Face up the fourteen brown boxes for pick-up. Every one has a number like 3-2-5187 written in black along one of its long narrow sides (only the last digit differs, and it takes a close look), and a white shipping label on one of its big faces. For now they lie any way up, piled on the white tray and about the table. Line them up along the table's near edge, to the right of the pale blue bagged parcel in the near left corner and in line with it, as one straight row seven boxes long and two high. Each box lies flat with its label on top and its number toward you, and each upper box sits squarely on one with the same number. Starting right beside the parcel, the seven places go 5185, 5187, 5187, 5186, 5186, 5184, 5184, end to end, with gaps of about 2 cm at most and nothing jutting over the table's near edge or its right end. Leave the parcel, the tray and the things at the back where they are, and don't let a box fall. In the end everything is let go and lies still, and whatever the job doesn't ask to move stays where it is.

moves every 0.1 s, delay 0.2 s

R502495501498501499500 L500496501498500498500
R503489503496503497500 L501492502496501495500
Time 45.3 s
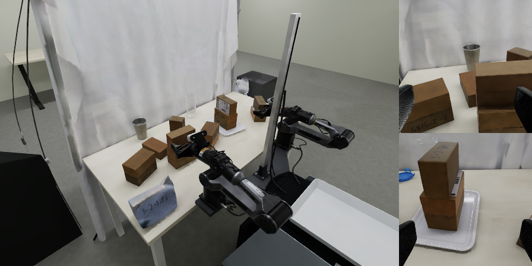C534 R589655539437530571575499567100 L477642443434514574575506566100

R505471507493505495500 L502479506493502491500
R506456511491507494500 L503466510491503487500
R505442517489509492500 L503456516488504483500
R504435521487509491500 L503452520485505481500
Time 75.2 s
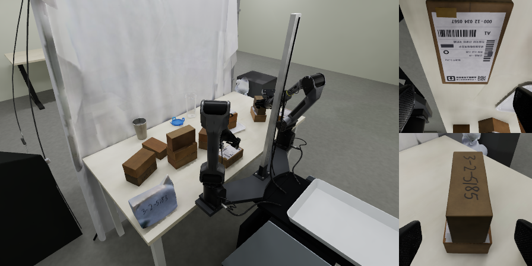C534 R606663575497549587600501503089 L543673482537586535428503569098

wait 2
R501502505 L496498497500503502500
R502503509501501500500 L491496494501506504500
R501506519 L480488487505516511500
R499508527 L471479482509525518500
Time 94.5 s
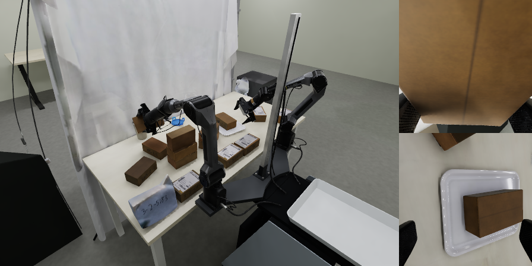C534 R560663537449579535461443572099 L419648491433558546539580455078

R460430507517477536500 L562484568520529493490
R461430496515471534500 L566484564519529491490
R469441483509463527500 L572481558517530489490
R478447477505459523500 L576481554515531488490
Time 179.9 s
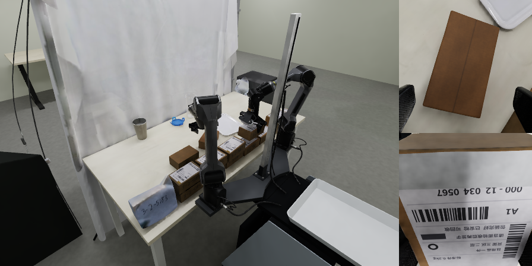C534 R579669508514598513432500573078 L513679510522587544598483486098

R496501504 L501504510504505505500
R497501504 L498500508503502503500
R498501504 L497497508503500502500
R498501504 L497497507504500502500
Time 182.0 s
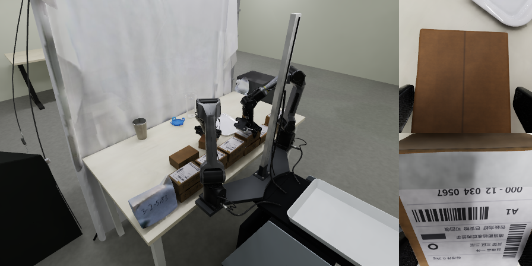C534 R574677507519597516432501573078 L518697522519587545595496469098

R504503499499501499523 L501500504501500500470
R505502499500501499514 L500499503501500500483
R505502499 L500499502500500500487
R505496498 L501490501500501500487
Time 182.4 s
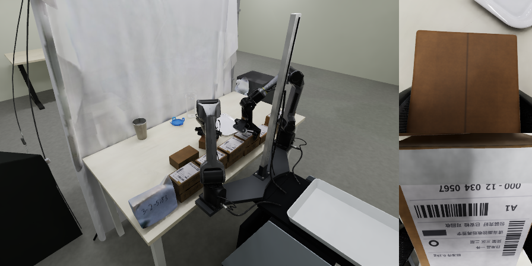C534 R574679507518597516432501573098 L518699523518587546595496469082

R504489497499501498500 L501482500500501500487
R501475494498500502500 L501466498
R496463491496499507500 L501449498
R492456492495498517500 L496429492502495497490
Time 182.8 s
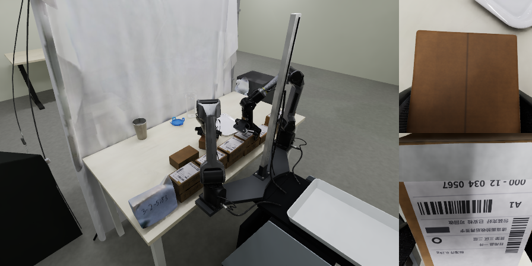C534 R574677507520597516432501574099 L518698523518587545595496469082

R490455496496497524500 L492417485502489494490
R486457514502500534500 L490419471499478485490
R483460530507504541500 L489426459496470476490
R476462541511506546500 L493442452493464467490
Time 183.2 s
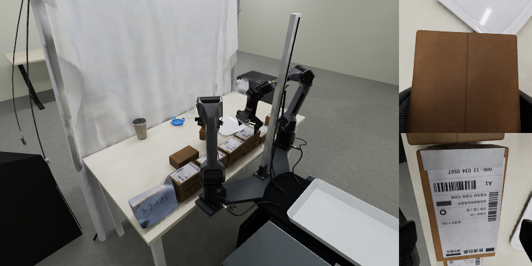C534 R571665505500599513432490573099 L519676521519586547597492475082

R469461546514506548500 L499455449491462460490
R465453539514502549500 L507466455490463455490
R463445530513498550500 L513470462491464453490
R466437511510490548500 L517471471491466451490
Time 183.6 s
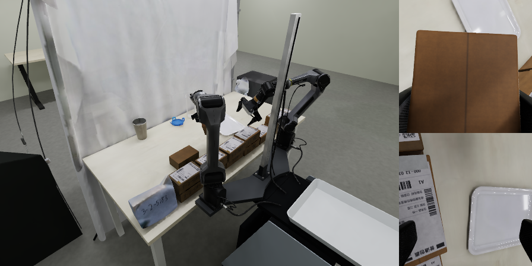C534 R563655518454585525451452572099 L518655507528581552590459516082

R470433495508484546500 L520470477492468449490
R480435473505477541500 L521465484493471447490
R487438457503472537500 L522461489495473446490
R498450446500469529500 L521459494496478449490
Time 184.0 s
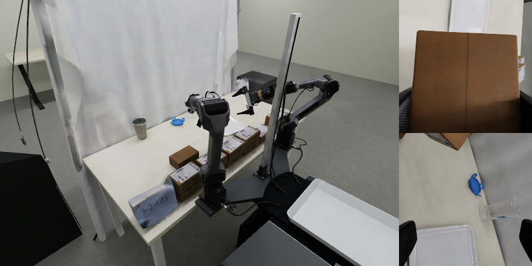C534 R550637522416547526477425562099 L525644500545567559544426551082

R503469457499476518500 L514470496499487466490
R510479448497472512500 L513470498500489469490
R507492448496473507500 L511475498500493476490
R503498448493475504500 L511477498500495479490
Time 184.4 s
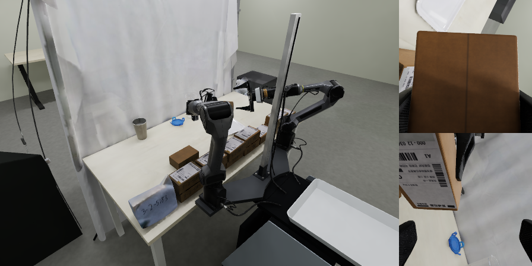C534 R546622508402518499484418555099 L530631500556545570491420559082

R497499468495486502500 L507486499501498488490
R493497486498495501500 L504494500501501496490
R493498497 L504497499
R495498502 L504497498
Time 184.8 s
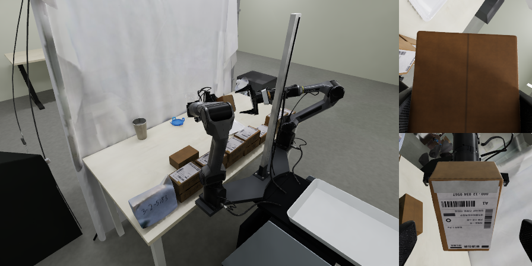C534 R547621493404513474475420554099 L531626501557535574472424558082

R497496503 L504497498
R498496503 L504497498
R498496502 L504497498
R498496502 L504497498
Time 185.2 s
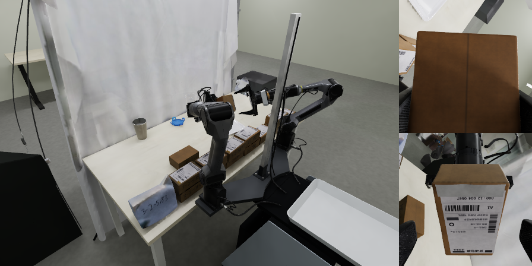C534 R546621493404513474474420554099 L531626501557535574472424558082

R499497502 L503497499
R499498501 L502497499
L501498500
hold
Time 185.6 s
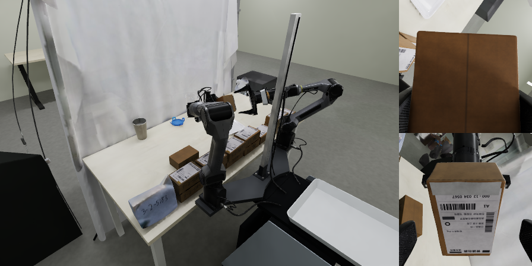C534 R545621493404513474475420554099 L532626501558535573472424558082

hold
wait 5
R495503499
R490505498
R479505494500500501500
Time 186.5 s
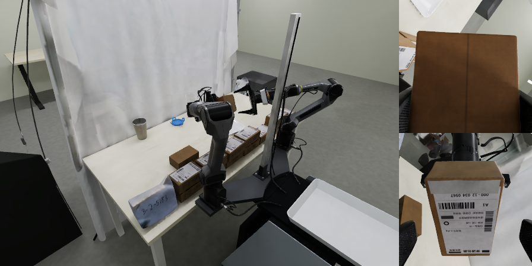C534 R545620493404513475475420555099 L533625501559534573473423558082

R470504491500500502500
R467500491500500503500
R468497493500501504500
R477495494499500504500
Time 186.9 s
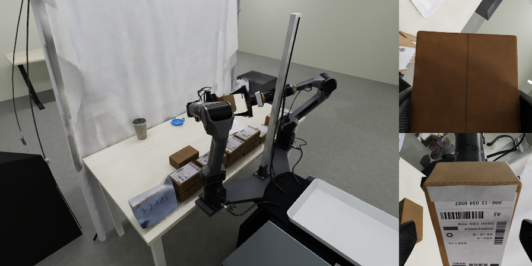C534 R538623491404513474474420555099 L533625501559534573473423558082

R484495495499500504500
R493494496499499503471
R497493497500499503471
R500497497500499502484
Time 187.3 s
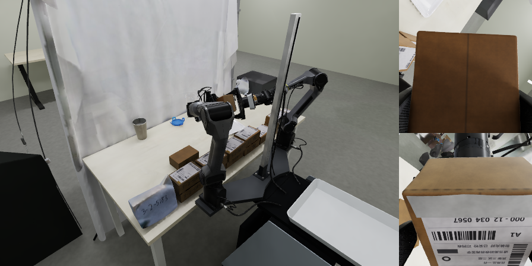C534 R529624489404513475475421555093 L533625501559535573473423558082

R501499496501498501492
R501498496501498501492 L500500500500499499518
R501499496501498501492 L500499500500499499518
R501498496 L500500500500499500512
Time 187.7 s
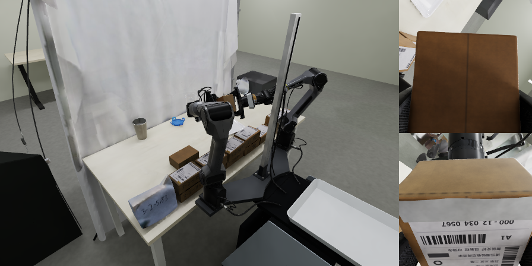C534 R529624490404512476476421556078 L533625501559534573473423558084

R501496498 L500502499
R501497499 L497501494
R501497499 L494500490499501502500
R501497500 L486495478
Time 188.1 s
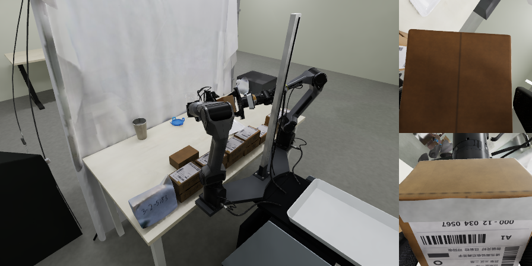C534 R529624489404513475475420555078 L533624501559533574472423557098

L478492468
L459496465497495508500
L444502466496491515500
R505502505 L443524469493498529500
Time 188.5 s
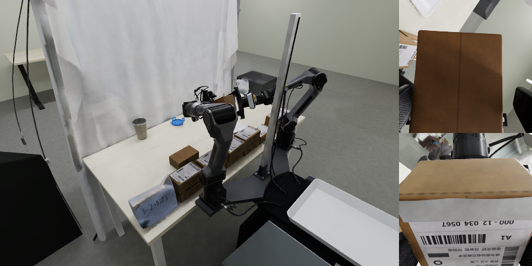C534 R529623488404511474475420555078 L527621495558534574473422557098

R510502508 L449542471489508540500
R517511518501502498490 L464552473487522545500
R522518526503504495490 L474556474485531544500
R523531543506511489490 L480554476484537541500
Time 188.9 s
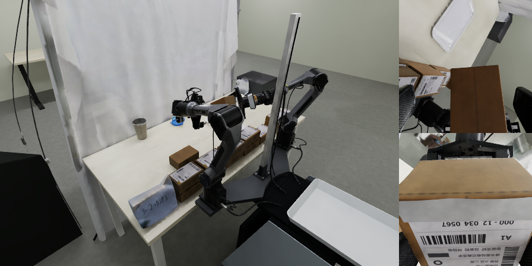C534 R531625490404513474474420555078 L509629485543555571498421562098

R522540556509518484490 L482550477484541539500
R518543567512524481490 L482545480485544537500
R516542573514527479490 L480541483485545535500
R516536576514528478490 L479537487485547532500
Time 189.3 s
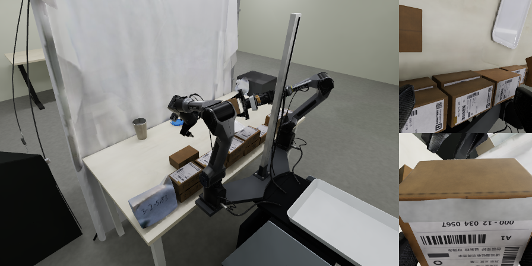C534 R538636505404527488471419552078 L502648475535583544555444562098

R518533578514529477490 L477535491484547531500
R522531577514528473490 L477531496483548529500
R527532574513527470490 L476529499483549528500
R535534568511525464490 L477526505482549526500
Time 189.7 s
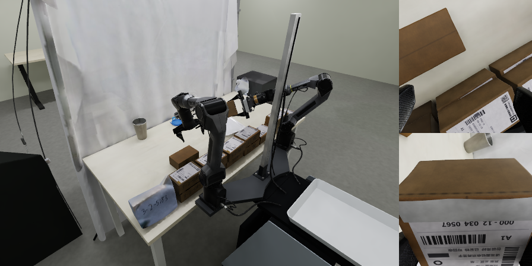C534 R545648530416549522466419548078 L494661469518597514594478527098

R541537561507524460490 L479525509481550525500
R546540545499520455490 L482524514480550524500
R549541532493517452490 L485524518479549523500
R549539513482512451490 L486526516479542520500
